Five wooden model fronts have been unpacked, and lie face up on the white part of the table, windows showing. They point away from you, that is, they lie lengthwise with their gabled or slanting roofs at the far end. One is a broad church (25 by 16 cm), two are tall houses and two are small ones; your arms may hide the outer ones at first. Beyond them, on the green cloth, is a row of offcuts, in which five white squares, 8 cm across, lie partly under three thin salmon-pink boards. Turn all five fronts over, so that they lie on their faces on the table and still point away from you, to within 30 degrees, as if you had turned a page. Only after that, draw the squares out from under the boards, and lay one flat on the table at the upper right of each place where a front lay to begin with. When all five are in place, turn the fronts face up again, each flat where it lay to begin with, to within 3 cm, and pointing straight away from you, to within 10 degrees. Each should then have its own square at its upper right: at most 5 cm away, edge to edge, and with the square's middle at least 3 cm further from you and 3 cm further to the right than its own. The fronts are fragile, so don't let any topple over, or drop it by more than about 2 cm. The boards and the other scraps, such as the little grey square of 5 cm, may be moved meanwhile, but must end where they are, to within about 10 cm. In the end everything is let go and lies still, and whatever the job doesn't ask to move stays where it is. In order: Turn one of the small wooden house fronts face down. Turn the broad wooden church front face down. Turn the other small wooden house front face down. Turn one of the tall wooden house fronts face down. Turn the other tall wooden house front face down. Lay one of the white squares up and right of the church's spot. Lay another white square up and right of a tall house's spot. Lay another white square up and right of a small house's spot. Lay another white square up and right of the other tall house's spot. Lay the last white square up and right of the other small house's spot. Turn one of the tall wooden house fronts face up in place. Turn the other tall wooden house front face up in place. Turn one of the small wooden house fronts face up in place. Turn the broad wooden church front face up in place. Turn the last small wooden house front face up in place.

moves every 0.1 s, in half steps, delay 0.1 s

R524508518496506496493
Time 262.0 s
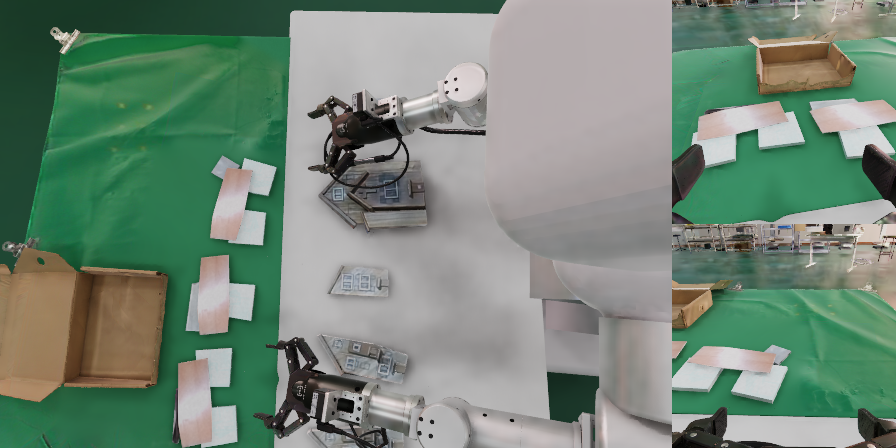C580 R482729336415552496498504600119e618645337 L460719214411544512484496401120e601650195

R546514538491510491493
R579524560488512485483e532454561
R597526568492510481486e537442567
R612532577500506476487
R614530575505498473493
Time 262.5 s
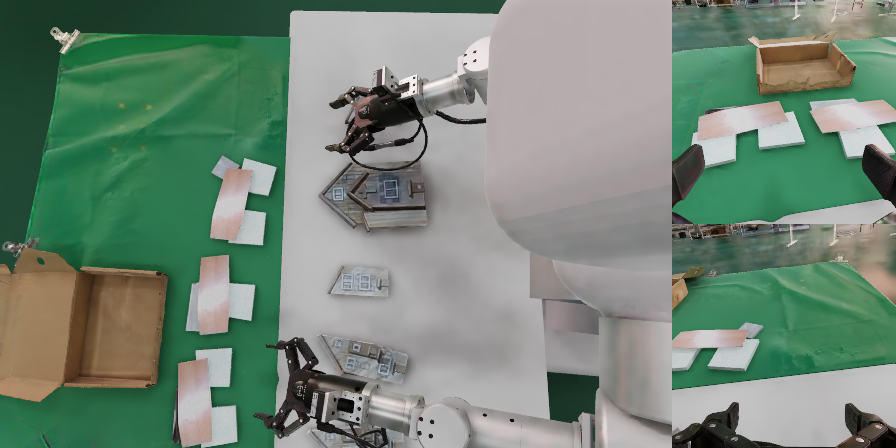C580 R499734349421562500509512599102e623636348 L460719214411544512484496401120e601650195

R603524564508492475500
R590520555512488479500
R571514545512490483500
R556510537511492485500e491452547
R530504517505494493500e491472531
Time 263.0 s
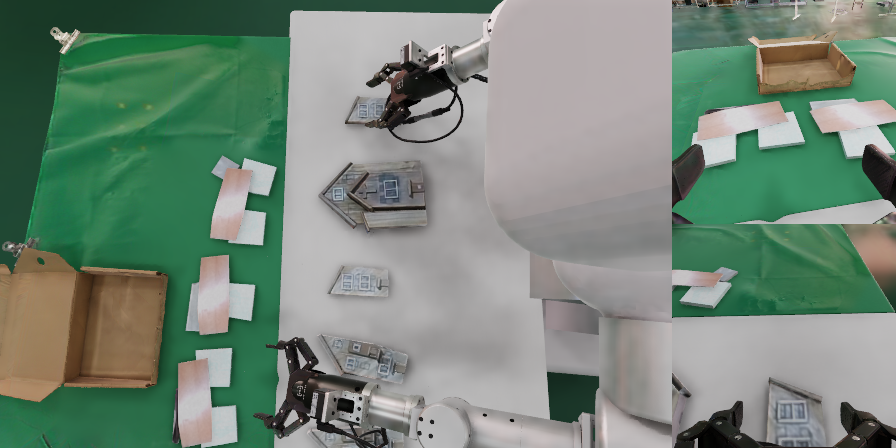C580 R522739365435576501503501600098e626621364 L460719214411544512484496401120e601650195

R512502501
R506504499
hold
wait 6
R500504498e493498509
R500508498e492504505
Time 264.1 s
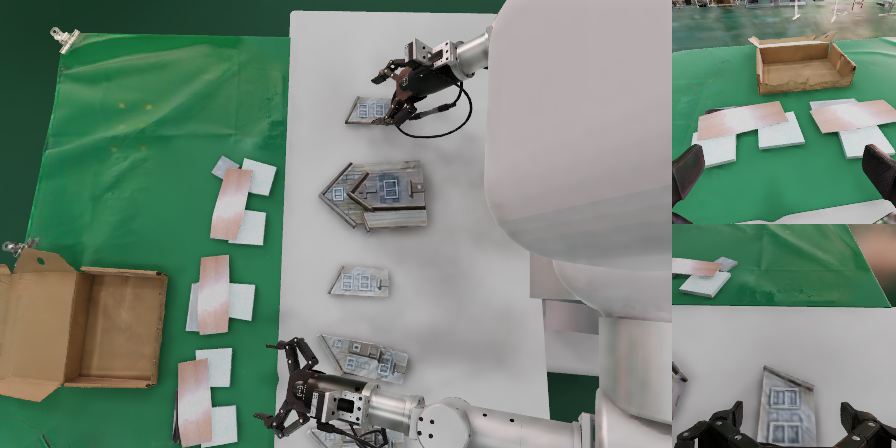C580 R524739365435576501502501600098e625618366 L460719214411544512484496401120e601650195

R500512496
R498512496
R496510500
R496508500
R496508500e498508496
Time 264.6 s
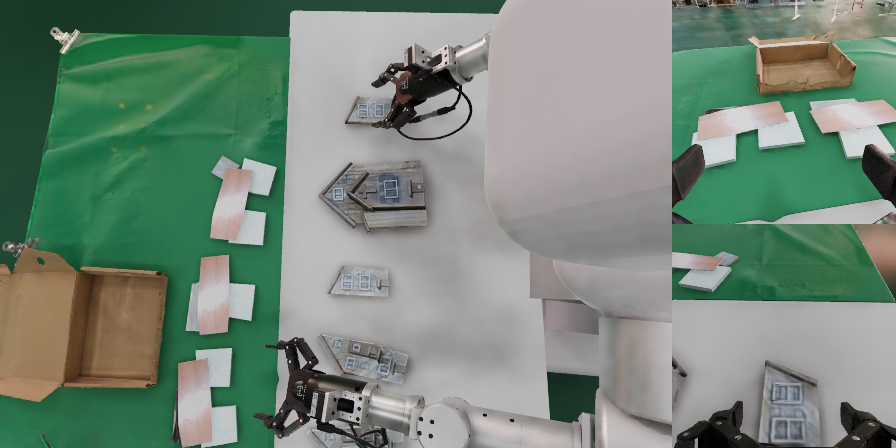C580 R524742365436577501501501600098e625621364 L460719214411544512484496401120e601650195

R496508500e496508498
R498508498
R498510496
R498510496
R498510496e504516479
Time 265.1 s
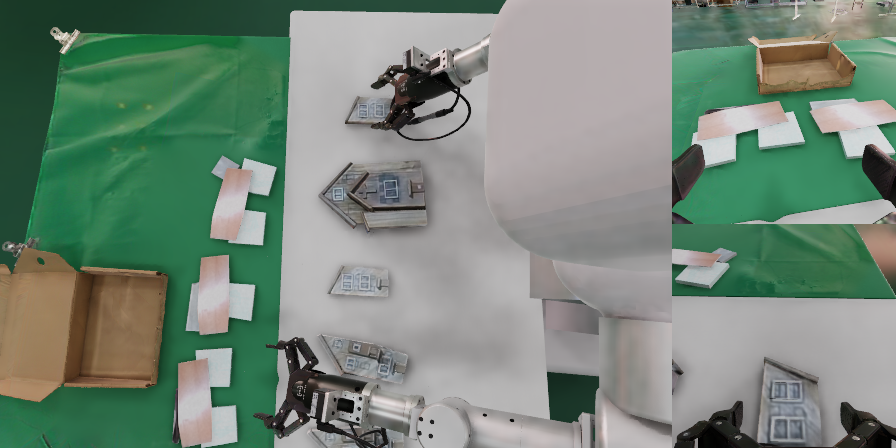C580 R524744365436577501502500600098e625623363 L460719214411544512484496401120e601650195

R498508498e508518475
R498506500e510516475
R498506498e511518473
R500508498e511520469
R498508498e512522465
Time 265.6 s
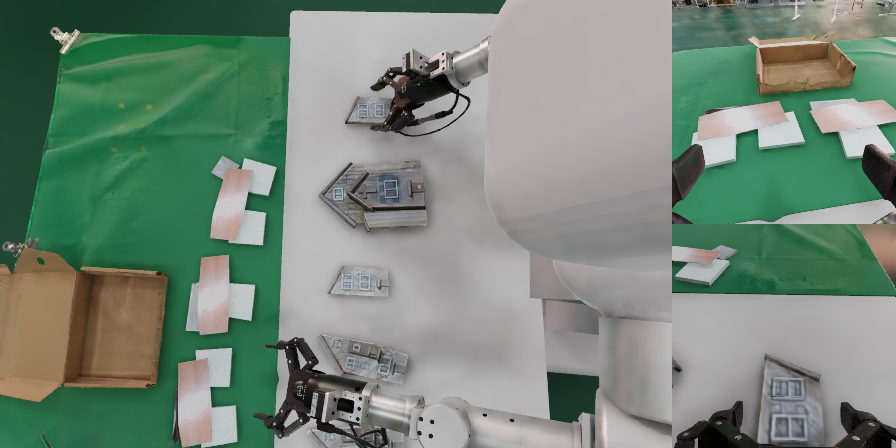C580 R524746364436577501502500600098e624624362 L460719214411544512484496401120e601650195

R496508500e512522465
R496508500e512522463
R496506500e512522463
R496506500e512522463
R496506500e510522463
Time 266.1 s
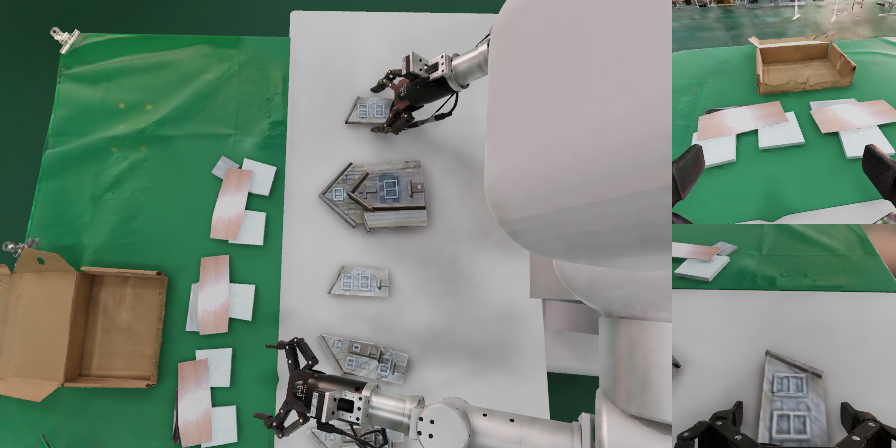C580 R524748364436577501501500600098e625626360 L460719214411544512484496401120e601650195

R498508502e510520465
R498508502e507520469
R498506502e506516475
R500500500
R500500500
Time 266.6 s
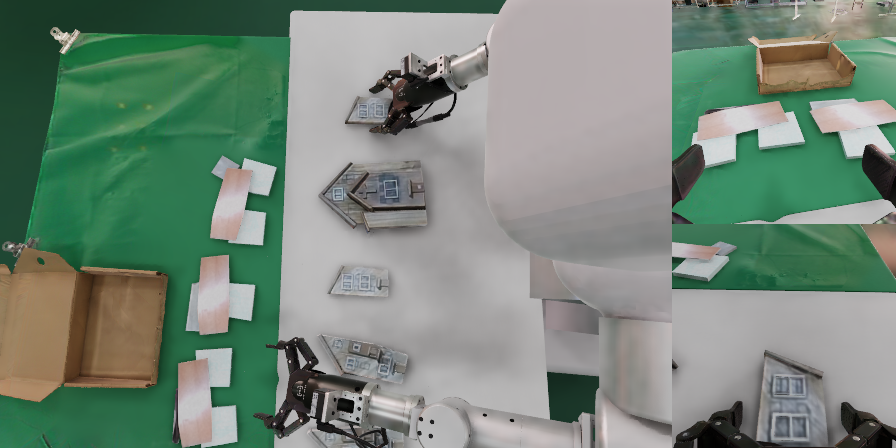C580 R523749364435576501502500600098e625629357 L460719214411544512484496401120e601650195

R500498498
R500498496
R502500496
R502500496
hold
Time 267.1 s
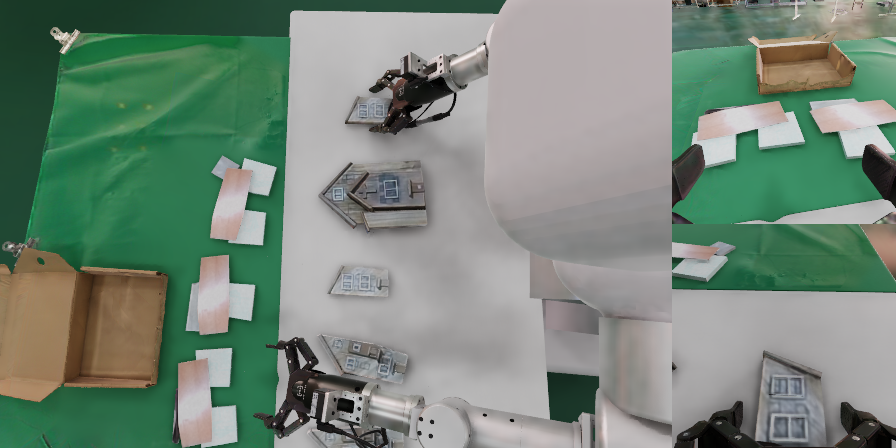C580 R523749364435576501502500600098e625628358 L460719214411544512484496401120e601650195

hold
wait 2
R502488496500500500460
R504476496500500500460
R503482494500500500460
R502494496500500500477
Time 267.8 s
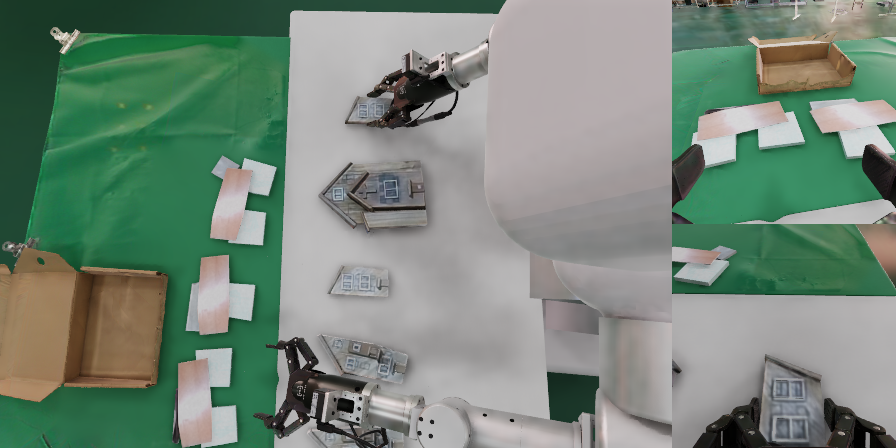C580 R523746364435576501502500600066e626626360 L460719214411544512484496401120e601650195

R500500498498500500484
R498500500500500500484
R494478499502506500484
R489458491502512500490
R475456470500522500490
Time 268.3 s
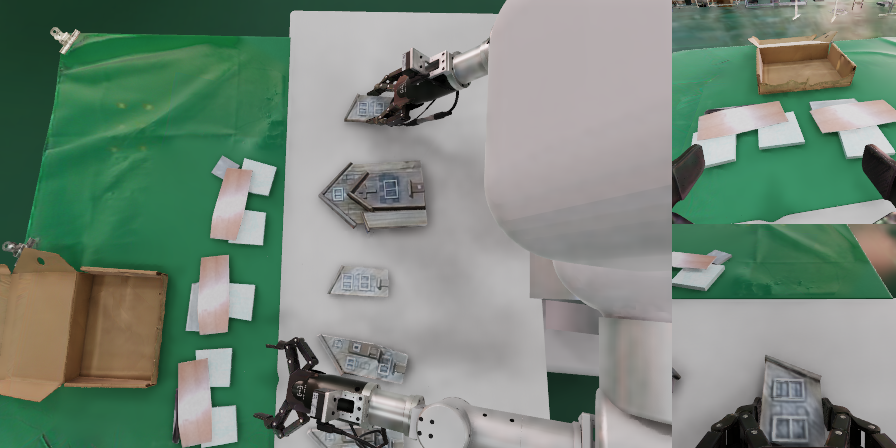C580 R523743364436576504506499600063e625624362 L460719214411544512484496401120e601650195

R462462460498534500490
R448460443491538495490e479554474
R441456438483540492490e473574456
R437454432473534489490
R443462429466526481490
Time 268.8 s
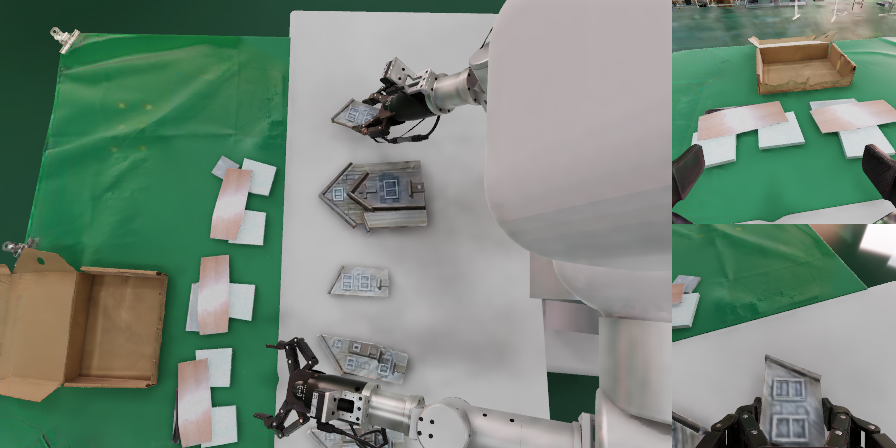C580 R516735354447583518539505592063e618631362 L460719214411544512484496401120e601650195

R449466435466514481490 L514500517512502497500
R452470439464506484490e418518528 L528502535523502494500
R466476445462504484490e437500531 L546502554537504488492
R469474451460504486490 L557500569547504483492e521474470
R481476450457502488490 L570500577548506481488
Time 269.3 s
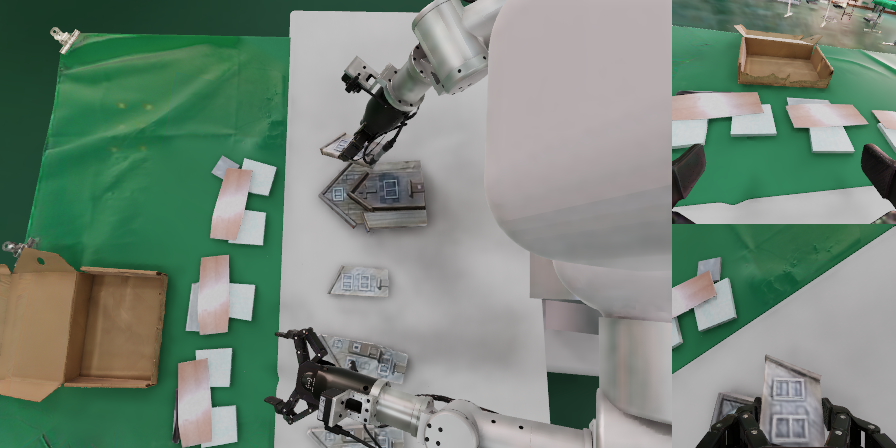C580 R510730333467594488552528581063e599636369 L467719223414545523484519403117e604647192

R483476447451504491490 L577498587550506479491
R491478449449508495490 L579494580552502475490e518468462
R495478448448510499490e518500494 L583490584550504473493e514468460
R508482445448514503490 L587488588549506471492
R511482447448518507490 L587484586549504471494
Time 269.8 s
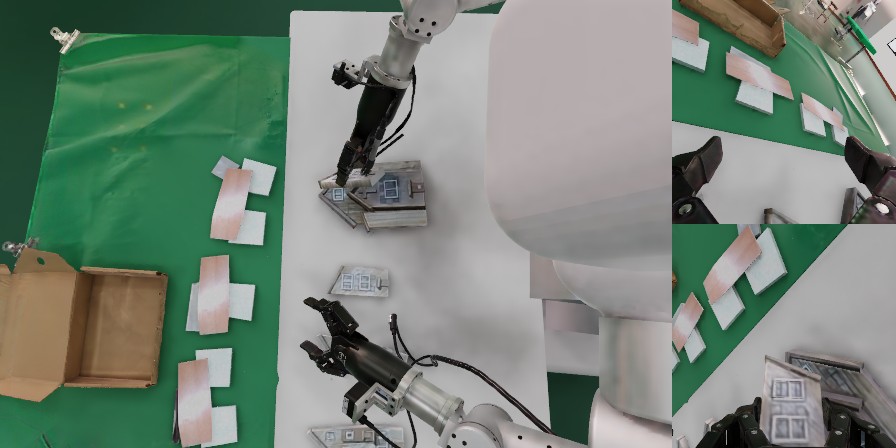C580 R509722313471578445555561557063e598633372 L486717245425546548491565424102e609640185

R521480448449522511490 L587482582547504469500
R523480451451526515490 L589480581547504467500
R530480459457530514490 L589476579545504465500
R531478465461532516490 L590474577545504463500
R525480469469530515490 L592470575545504463500
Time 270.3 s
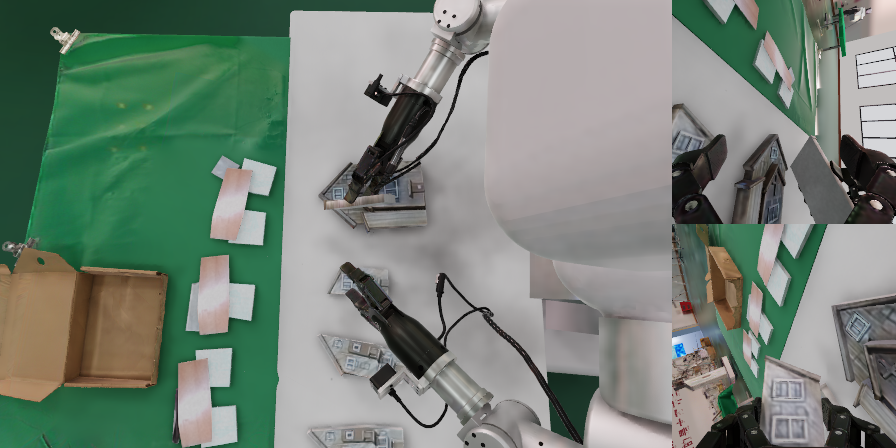C580 R514714298448542426550586513063e613639356 L508711266439540569514591460098e611635180

R519484474475528511490 L592470573542504462500
R501492472485518508490 L576478571537504464500
R487504469490510503490 L559482570531502469500
R486502481496504502490 L517498569516502482500
R493500493 L485514566506502495500
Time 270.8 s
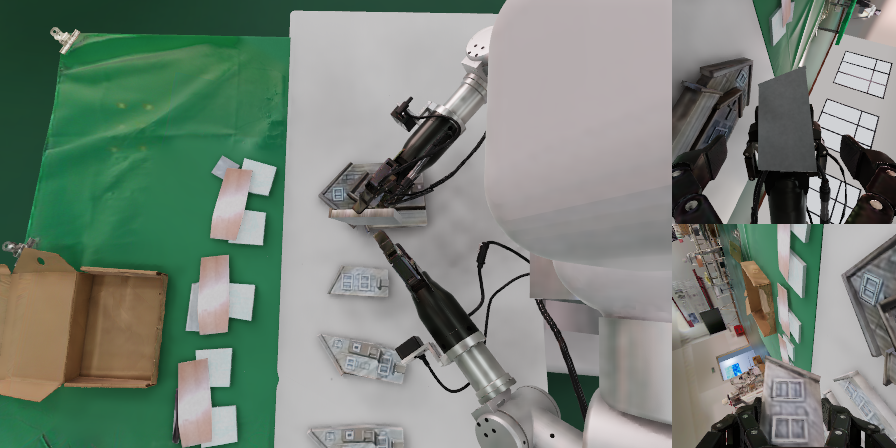C580 R515711291433525430543590491063e621643339 L526705284452532582542590490098e610634178

L471512549
L479510534
L490506517
L499502506
L500500502500500500460
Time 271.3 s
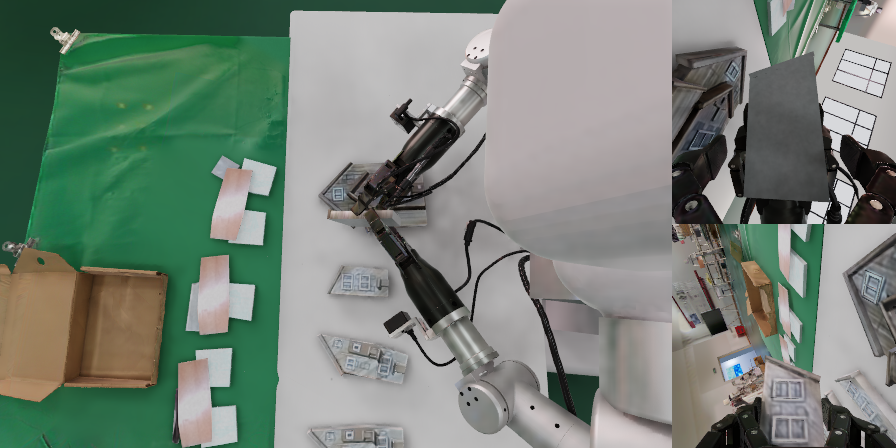C580 R515711290433525430543590491063e620643339 L522708293453531583543590491098e605641182

L500500502500500500460
L500500502500500500460
L500500502500500500477
L500500500500500500485
L500500500500500500485
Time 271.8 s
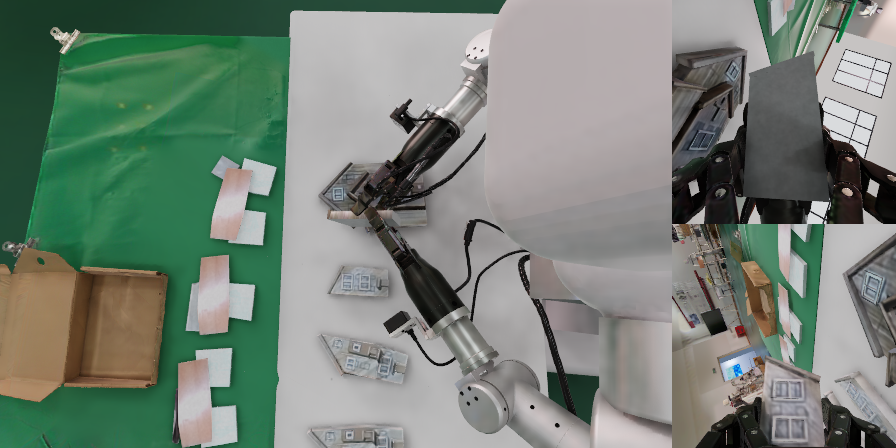C580 R515711290433525430543590491063e620643339 L522708293453531582543590491063e605641182

L500500500500500500485
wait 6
R500500500500500500535
R500500500500500500535
R500502502500502500527
R500502502500502500510
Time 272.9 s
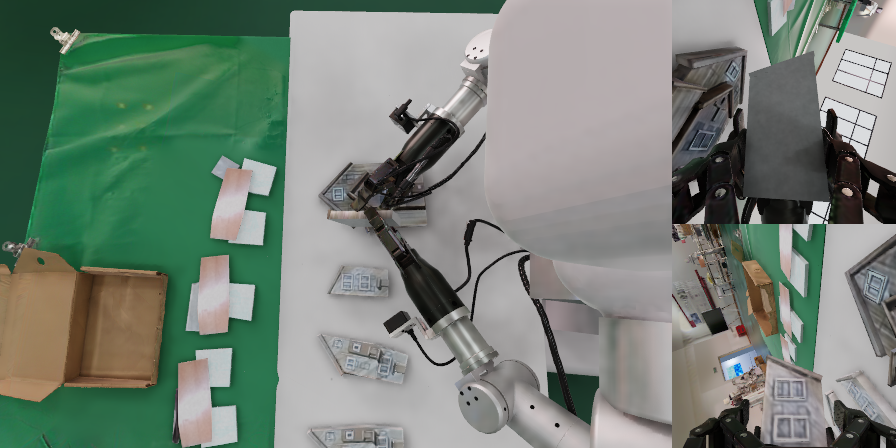C580 R514711290433524430542590491091e620643339 L522708293453531582543590491063e605641182

R502504502
R502504504
R500504504
hold
hold
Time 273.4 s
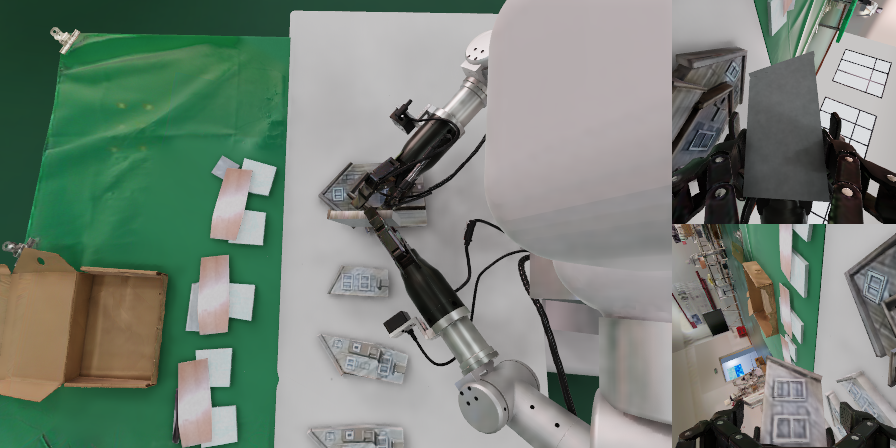C580 R515711290433524430542590491096e621643339 L522708293453531582543590491063e606640181

hold
R518494518 L516500478494502503490
R536486539 L530502457488504503490
R557502565512494503476 L536528454471508511490
R562516578525490508476 L532550463456512521490
R557536587535486512460 L535554466452514523490
